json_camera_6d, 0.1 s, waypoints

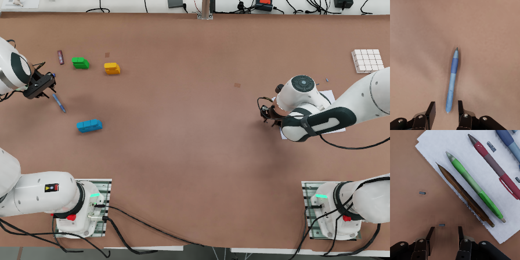R 346 -36 1079, 0 32 95, 83 53 -18, 37. L -674 -172 1081, 0 33 94, -68 69 -25, 36. Camera 1038, 0 -32 -95
{"right": {"position": [0.346, -0.036, 1.079], "rotation": [0.556, -0.788, 0.264, 0.831, 0.528, -0.176], "gripper": 0.037}, "left": {"position": [-0.674, -0.172, 1.081], "rotation": [0.732, 0.644, -0.223, -0.681, 0.690, -0.245], "gripper": 0.036}}

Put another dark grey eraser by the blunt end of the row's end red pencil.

{"right": {"position": [0.338, -0.036, 1.091], "rotation": [0.567, -0.779, 0.266, 0.823, 0.539, -0.177], "gripper": 0.038}, "left": {"position": [-0.679, -0.167, 1.098], "rotation": [0.723, 0.654, -0.224, -0.691, 0.684, -0.233], "gripper": 0.036}}
